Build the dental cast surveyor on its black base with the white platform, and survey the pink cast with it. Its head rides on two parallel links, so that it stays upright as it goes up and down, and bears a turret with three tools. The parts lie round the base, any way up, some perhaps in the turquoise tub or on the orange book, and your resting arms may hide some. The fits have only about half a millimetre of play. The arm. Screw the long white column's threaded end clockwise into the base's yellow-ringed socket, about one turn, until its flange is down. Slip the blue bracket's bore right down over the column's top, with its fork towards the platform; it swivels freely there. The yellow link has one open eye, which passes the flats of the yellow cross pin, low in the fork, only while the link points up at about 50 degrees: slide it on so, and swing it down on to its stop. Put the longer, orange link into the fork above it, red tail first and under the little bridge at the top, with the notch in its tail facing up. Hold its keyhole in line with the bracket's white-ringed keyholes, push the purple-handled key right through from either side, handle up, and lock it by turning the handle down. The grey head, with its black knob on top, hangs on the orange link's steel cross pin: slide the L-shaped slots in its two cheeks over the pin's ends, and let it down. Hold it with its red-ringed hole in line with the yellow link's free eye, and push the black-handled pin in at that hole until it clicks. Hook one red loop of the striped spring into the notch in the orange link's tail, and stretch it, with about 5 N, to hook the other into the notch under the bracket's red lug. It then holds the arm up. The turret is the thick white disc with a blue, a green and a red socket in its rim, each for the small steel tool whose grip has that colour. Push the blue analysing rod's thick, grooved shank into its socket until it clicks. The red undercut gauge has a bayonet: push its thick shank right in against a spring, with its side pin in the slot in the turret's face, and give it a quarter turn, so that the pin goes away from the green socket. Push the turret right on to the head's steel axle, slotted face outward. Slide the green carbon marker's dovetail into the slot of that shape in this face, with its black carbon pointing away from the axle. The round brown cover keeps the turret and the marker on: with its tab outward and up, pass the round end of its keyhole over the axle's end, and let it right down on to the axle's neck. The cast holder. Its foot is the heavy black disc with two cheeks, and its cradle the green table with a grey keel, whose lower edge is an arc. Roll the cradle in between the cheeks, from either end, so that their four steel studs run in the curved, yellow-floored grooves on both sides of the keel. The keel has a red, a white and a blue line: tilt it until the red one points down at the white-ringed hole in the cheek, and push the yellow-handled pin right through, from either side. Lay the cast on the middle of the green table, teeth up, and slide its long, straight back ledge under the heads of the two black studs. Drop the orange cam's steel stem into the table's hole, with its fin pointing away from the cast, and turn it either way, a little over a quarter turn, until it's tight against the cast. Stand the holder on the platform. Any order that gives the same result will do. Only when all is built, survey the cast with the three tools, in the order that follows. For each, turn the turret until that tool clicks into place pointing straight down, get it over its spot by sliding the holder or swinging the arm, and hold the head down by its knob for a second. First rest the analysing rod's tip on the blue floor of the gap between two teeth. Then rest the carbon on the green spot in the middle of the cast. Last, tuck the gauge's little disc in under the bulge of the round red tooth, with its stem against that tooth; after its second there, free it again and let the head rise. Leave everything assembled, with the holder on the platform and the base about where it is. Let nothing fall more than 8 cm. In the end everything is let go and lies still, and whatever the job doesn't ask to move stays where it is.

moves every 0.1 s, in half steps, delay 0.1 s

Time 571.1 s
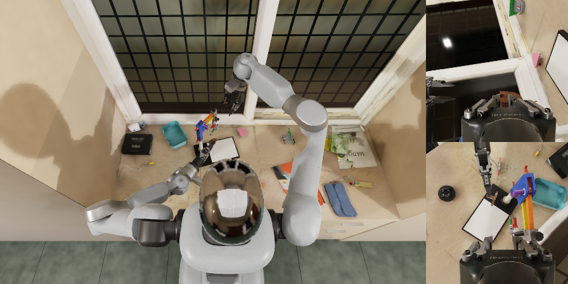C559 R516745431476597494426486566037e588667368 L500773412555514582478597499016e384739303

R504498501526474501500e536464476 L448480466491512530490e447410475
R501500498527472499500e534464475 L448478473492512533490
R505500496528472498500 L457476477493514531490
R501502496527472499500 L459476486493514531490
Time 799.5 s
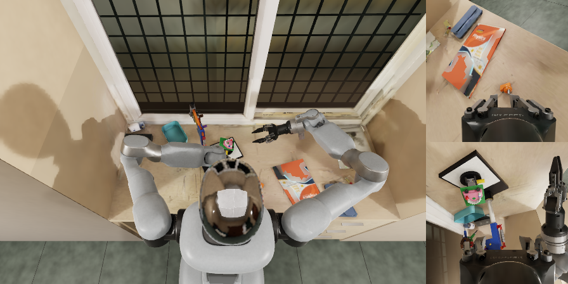C559 R550765411409541495495478403063e640699331 L552798370563577494441543431023e417711363

L516550484501504498500e515544493
L514536488
L513526499
L507524500
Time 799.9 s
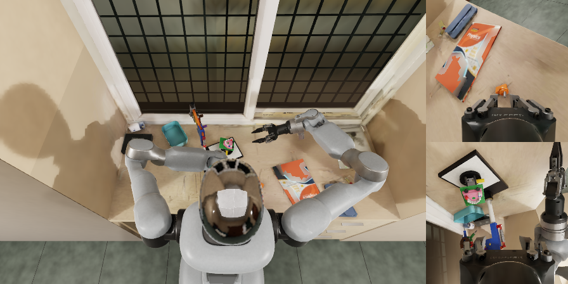C559 R550765411409541495496478403063e640699332 L555806368564577493440544433023e420717363

L506522499
L503518500
L503514500
L503514500
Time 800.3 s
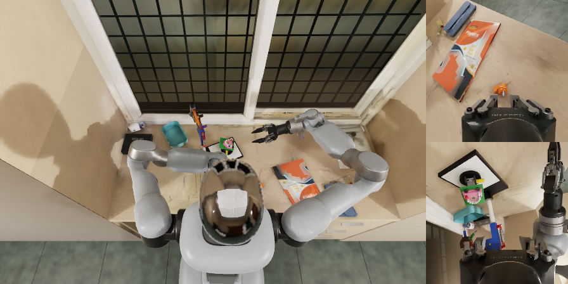C559 R550765411409541495496478403063e640699332 L555810368564576493440544433023e422719363

L506514499
L503514500
L503510500
Re501490498 L501506498
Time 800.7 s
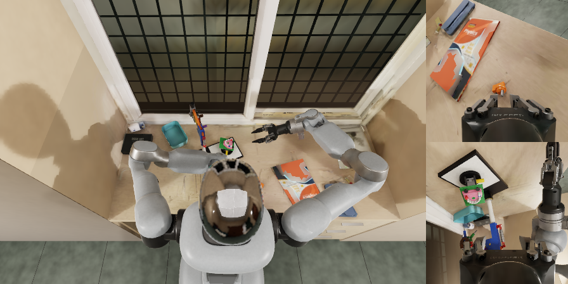C559 R550765411409541495496478403063e640699332 L556812368564577493440544433023e423720363

Re501490498
hold
hold
hold
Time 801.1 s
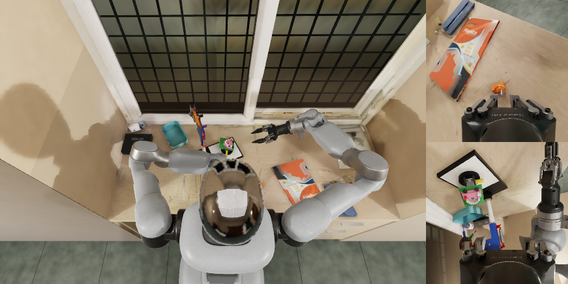C559 R550765411409541494496477403063e640698332 L556813368564576493440544433023e423721363

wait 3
L506506502500502500500
L510512502500506503500
L512514504502506504500
L511514508504506505500
L510514507
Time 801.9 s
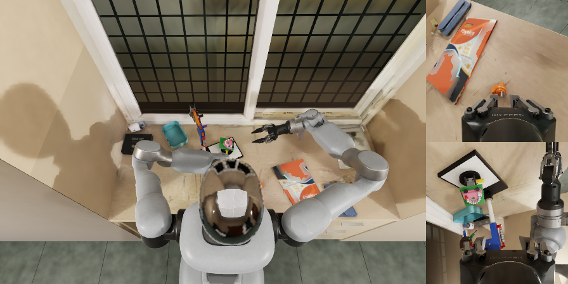C559 R550765411409541494496478403063e640698332 L558815368563577491437544435023e426721364

L509512504
L506514502
L507512500
L508512503
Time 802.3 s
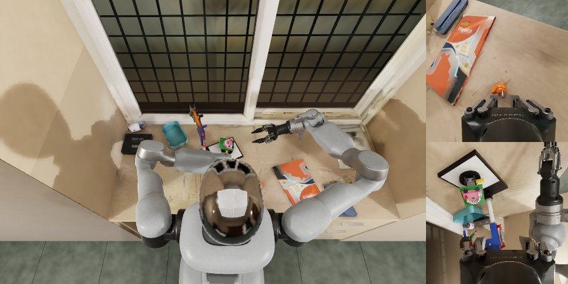C559 R550765411409541494496478403063e640698332 L560818369562578491436543436023e429722364

L508510503
L506510502
L504504501
Le498508496
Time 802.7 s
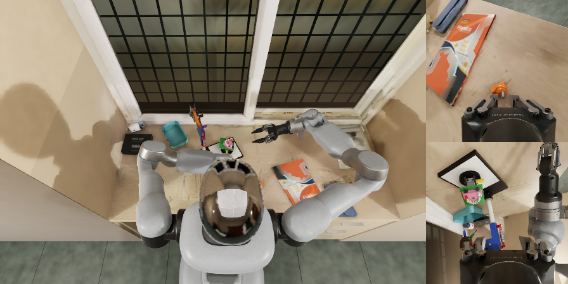C559 R550765411409541494496478403063e640698332 L561819369562578491436543436023e431723365

Le496508495
hold
L498500503
L498500503
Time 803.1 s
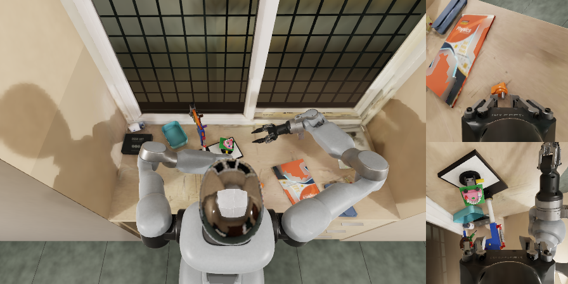C559 R550765411409541494496478403063e640698332 L562820369562578491436543437023e431724364

hold
L499500502500500500477
L499500502500500500477
L499500502500500500487
L500500500500500500494
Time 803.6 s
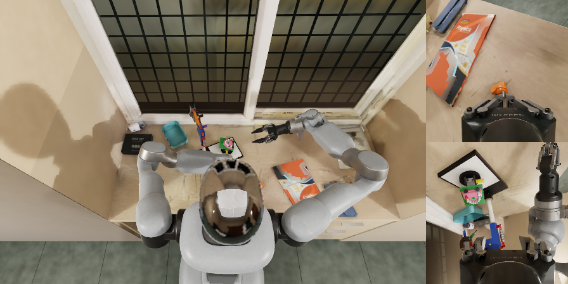C559 R550765411409541494496478403063e640698332 L561820369562578491436543437007e431724364

L500500500500500500494
L500500500500500500494
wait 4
R506496487503502509487 L500470500
R511492474507502522487 L500440500
R516500470504502525477 L487426505502500497494
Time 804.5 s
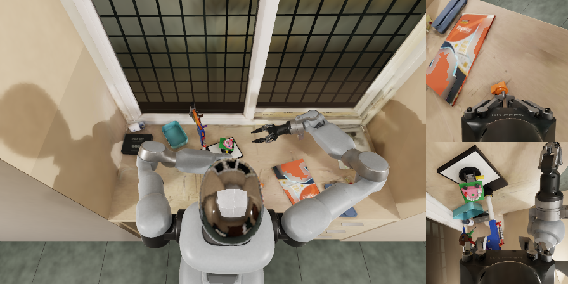C559 R550764410407536496497480402057e640699331 L561817369561579491436543436007e429723364

R512502476503502524484 L469434505503500495494
R509500484503502519490 L461448504505498496494e444482483
R509502487503502517484 L461448507507498493494e438486476
R508500489502502518486 L453452508510498490494
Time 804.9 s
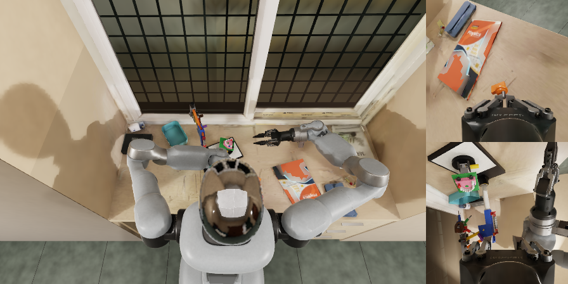C559 R551763406402521498499483401036e642704327 L554805372563577495438547437007e420717362

R506502487503502519490 L446454514511498491494
R504504491502500511500 L468466504509500494494
R491502491501500508500 L468466504511500491494
R481498496503500509500 L454462510516498487494
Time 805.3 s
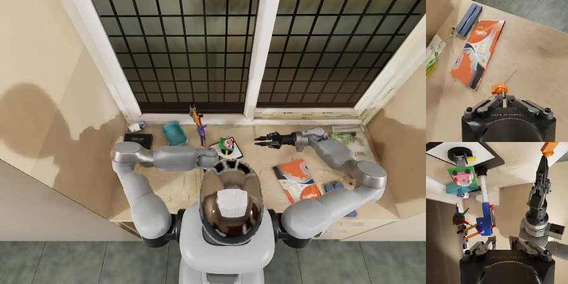C559 R552763404401510499499485401024e642707326 L545797375568574502442555440007e407714356

R474502492500500510500 L441462518516496487494e425492440
R480500493500498507500 L466472503510498490494e452500457
R475500494 L467470509514496488494
R462500498 L458462515521496483494
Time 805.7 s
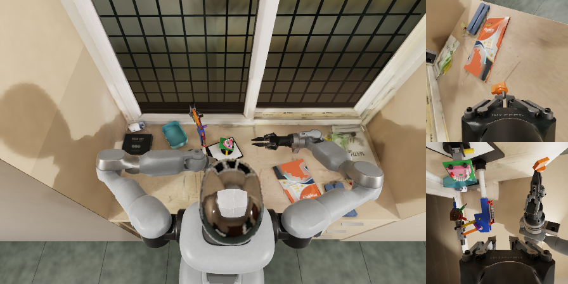C559 R547763404400505499500486401024e641709327 L535790378573567511449566445007e395712346

R459500496e496516499 L452470513519496487494
R476500493e499516494 L456470511520496485494
R492498497 L452462520527494479494
L467480509515496486494e468504448
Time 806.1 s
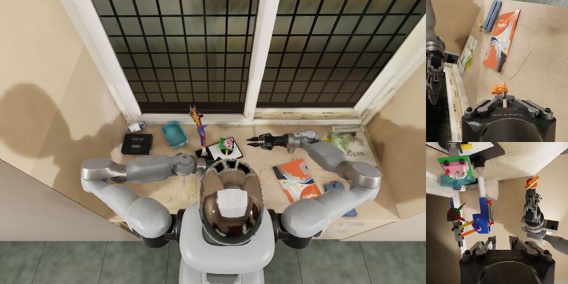C559 R542763404400505499500486401024e640711328 L525782383580555525459580456007e385709335

L474482506515496486494e477508457
L472468519527494479494
L464474524529490479494
L469478520528492478494
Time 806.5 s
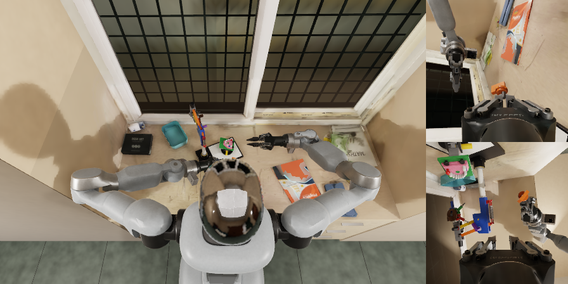C559 R542763404400505499500486401024e640711327 L518776387585539537472591469007e379710325

L475482522528492478494
L481486523529492479494
L492488521529492479494
L498488520530492477494
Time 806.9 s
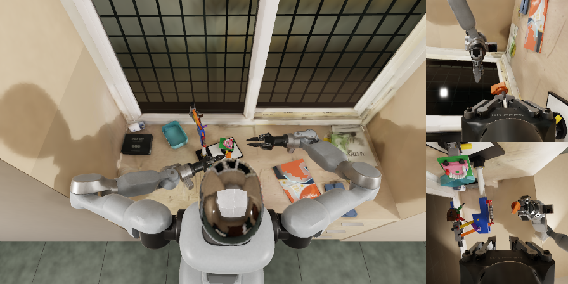C559 R542763404400505499501486401024e640712327 L514771391587515547489599489007e379714322

L505490521530490477494e528560512
L511492522529490479494e534568514
Re503508492 L523488523529492479494
Re501510491 L529486525530492477494
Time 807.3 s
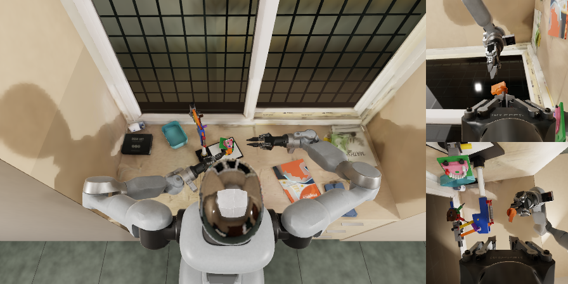C559 R542764404400505499501486401024e640712327 L515768394584489553505599511007e385725325

L538488522527492479494
L540494520523492484494
L533492518519494487494
L518496513510496492494
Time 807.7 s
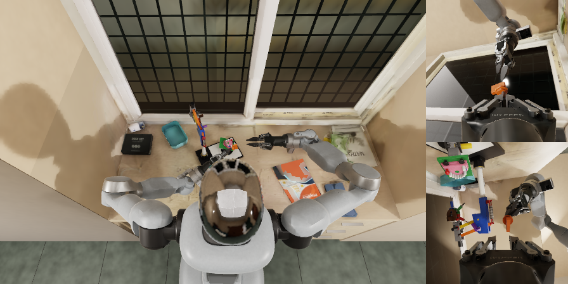C559 R542763404400505499501486401024e640713327 L523765398578468553518594530007e396738330

L513496509507498497494
L516490509505500496494
L519486508505500496494
L511488508
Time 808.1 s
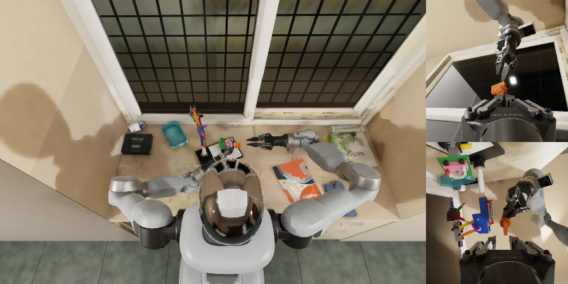C559 R542763404400505499500486401024e640713327 L526764399577463553520592534007e400742332

L510490507504498498494e511514498
L513490506505498496494e514516498
L514492505
L511492505502500497494
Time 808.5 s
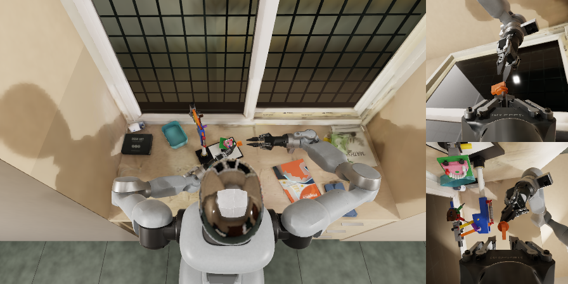C559 R542763404400505499501486401024e640713327 L528762401576461552521591537007e402744332

L508494503
L503494502
L502496501
L503496500
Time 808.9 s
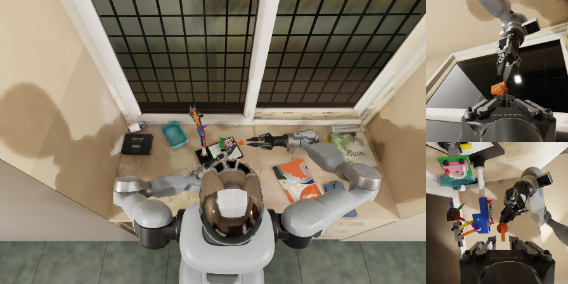C559 R542763404400505499501486401024e640713327 L529762401575460552522590538007e404745333

L503496500
L503496500
L503496500
L503496500
L500496500
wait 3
R494500498502502501500
R487500498503504502500
R481502496505504503500
R481502496505504503500
R482502497
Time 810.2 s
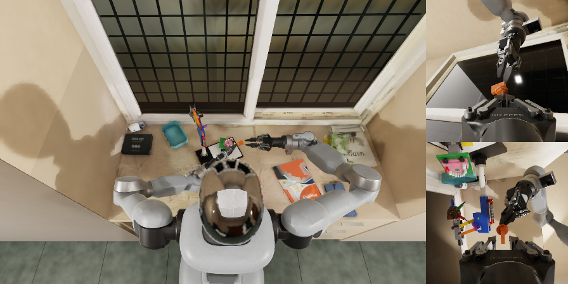C559 R539764403400503501498488401024e640713326 L529761401575459552522590538007e404745333

R484500499
R484500501
R483500500e497516498
R481502499e495518497
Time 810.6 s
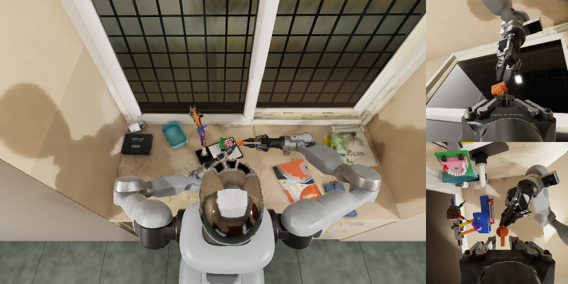C559 R537764403400503502498489401024e640714326 L529761401575459552522590538007e404745333

R483500500
R487500501
R492498501
R494498501
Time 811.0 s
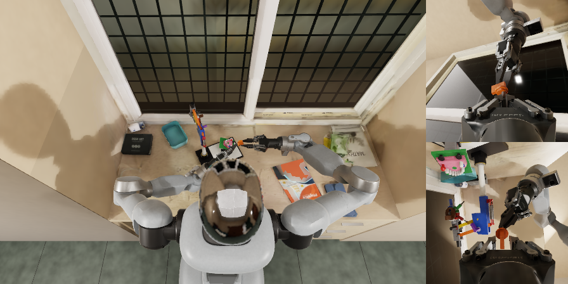C559 R535764403400503502498489401024e640716325 L529761401575459552522590538007e404745333

R494500501
R496500502
R496500502
R496500502
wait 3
R499500502500500500476
R500500500500500500476
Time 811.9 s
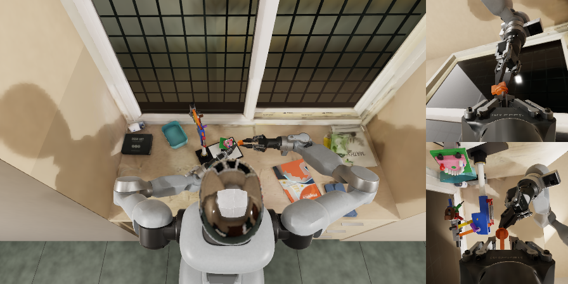C559 R534764403400502502498489401020e640716326 L529761401575459552522590538007e404745333

R500500500500500500486
R500500500500500500494
R500500500500500500494
R500500500500500500494
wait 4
L500500500500500500514
L500500500500500500511
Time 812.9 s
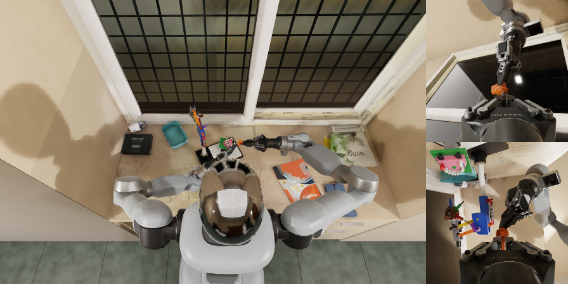C559 R534764403400502502498489401007e639716326 L529761401575459552522590538008e404745333

L500500500500500500509
hold
hold
hold
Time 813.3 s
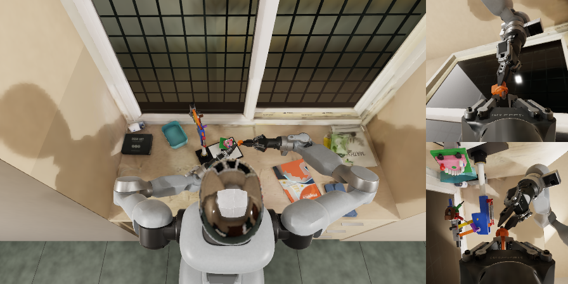C559 R534764403400502502498489401007e639716326 L529761401575459552523590538017e404744333

hold
L487508491
L477514484
L475520480
L489512485
L491510489
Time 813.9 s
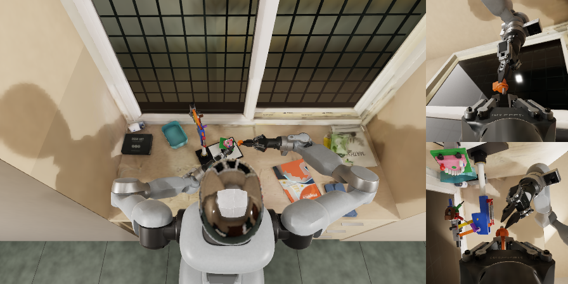C559 R534764403400502502498489401007e639716326 L525763399575459552522590538017e402744331

L489510488
L488514486
L491512489
L491510491
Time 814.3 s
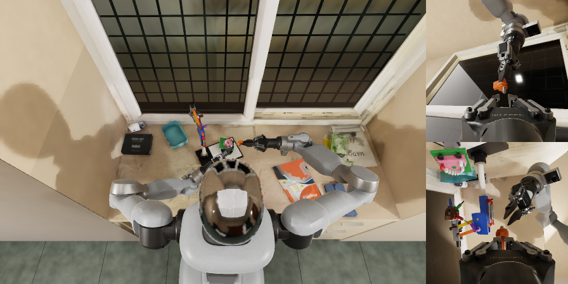C559 R534764403400502502498489401007e639716326 L523764397575459552523590538017e400744330

L491510491
L492512490
L494510491
L497508493
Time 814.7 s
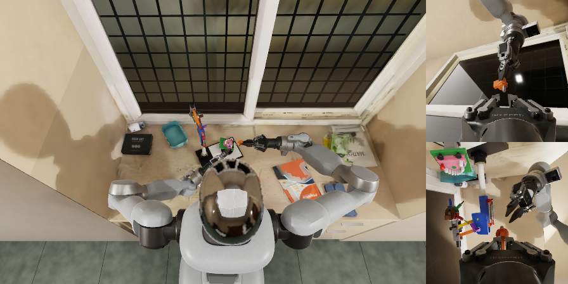C559 R534764403400502502498489401008e639716326 L521765396575459552523590538017e400744329

L501506496
L501504496
L501504496
L501504496
L502504497
L502504497
L502504497
L502504497
L501504498
hold
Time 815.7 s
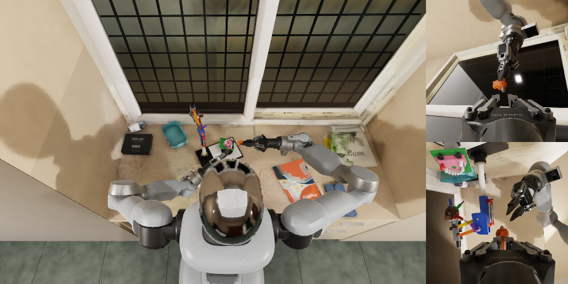C559 R534764403400502502498489401008e639716326 L520766396575459552522590538017e399744328

hold
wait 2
R487510515501500496494 L487516508498500503500
R473520532501500488494 L472534515497498505500
R465518536499500480494 L455550522491496513500
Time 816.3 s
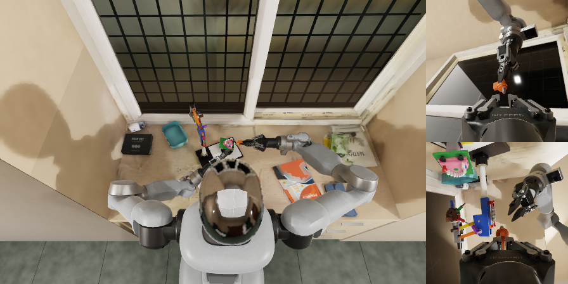C559 R533765404400504502497489401008e639716326 L520767396576460552522590537017e399744328

R469514534501500474494 L450556523486496520500
R477506526503500478494 L456542518489498516500
R474504523502500477494 L460536516486498517500
R474508523499500470494 L456546518481496523500
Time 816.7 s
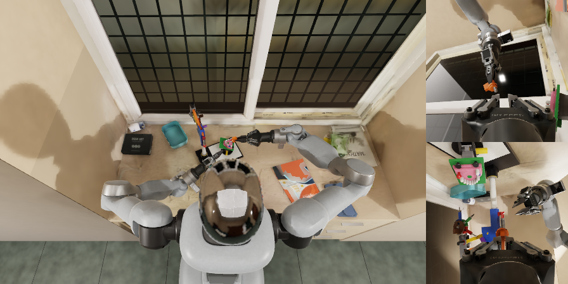C559 R528770412403522503494490401008e636713333 L511778400578474556510595529017e394739326

R477498516502498480494 L464530514487496518500
R479498517502498480494 L470526511486496517500e472472481
R478514521500500468494 L465540515478496524500e468464480
R470504525502498465494 L460544526478494528500
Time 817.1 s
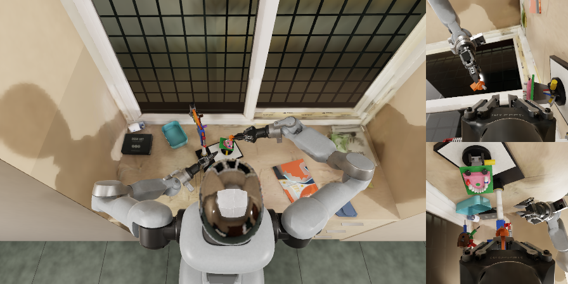C559 R525772416409541503492491401008e634709337 L503787403579494561495598517017e388732324

R470502523501498467494e476478537 L471538528478496528500
R475508522500500466494e471480538 L502534536482498522500
R475506522501500467494 L522530549487496518500
R481498513502498480494 L523516530493498510500
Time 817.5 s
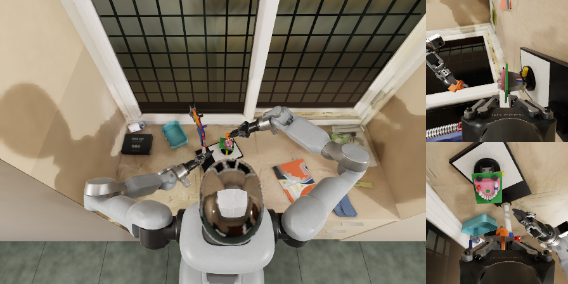C559 R521774420420560503490492401008e630705344 L499795409576516562477597503017e384726323

R482504512502498480494 L525504530
R486518517500500468494 L535510537
R475518522500498466494 L528504529
R477522523502500465494 L504500515e506512499
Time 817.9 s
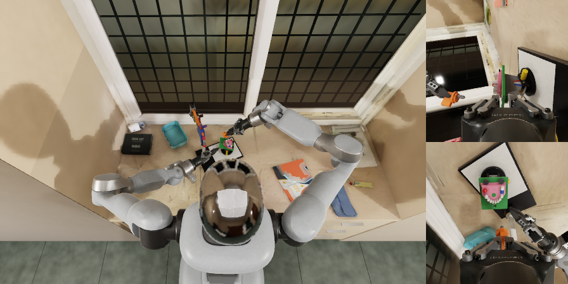C559 R518776424436577503489495401008e623699352 L507798416576521562473596500017e389729329

R487536518502500472494 L494502505e499506492
R489540512501500481494
R496542509499500487494 L496500502
R497528505499500492494e476486517 L496500502
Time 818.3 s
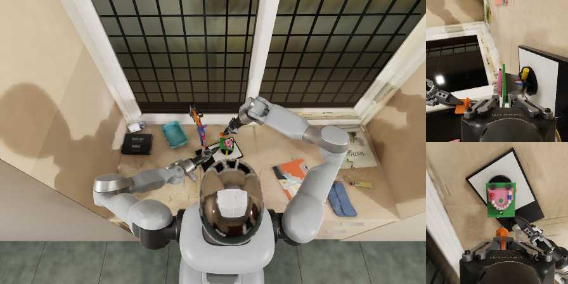C559 R515782428450587504488498401008e613696360 L507798417575521562473596500017e390731329

R499524502e486484510 L496500502
R502520504
R504520501
R501518498
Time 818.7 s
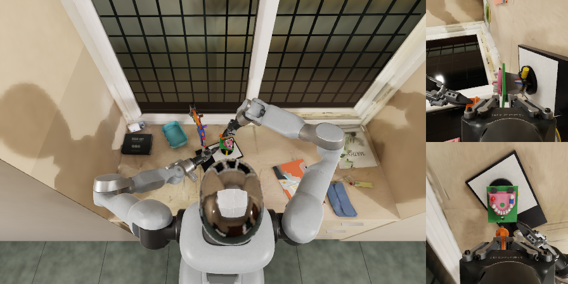C559 R515786428453588504488498401008e610695362 L507798417575521562473596500017e390730329

R500516500
R500514500e494490505
R500514500e494486505
R503512502
